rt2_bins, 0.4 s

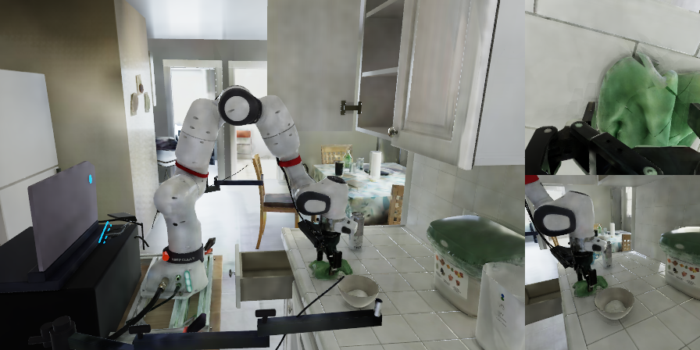R 492 6 29, -4 9 -99, -20 97 10, 84. Camera 130 -1042 646, 12 96 -24, 99 -12 0

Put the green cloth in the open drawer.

0 123 131 120 127 128 128 0
